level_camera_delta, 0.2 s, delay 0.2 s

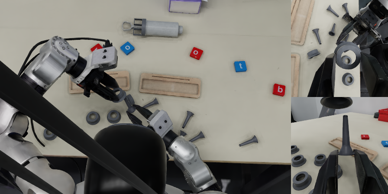R -31 861 342, -75 2 66, 66 2 75, 20. L -72 791 362, 70 67 -24, 0 -33 -94, 32. Camera 955, 0 91 40, 100 0 0

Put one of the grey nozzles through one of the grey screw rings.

R492494496500498503489 L502496500500501499489
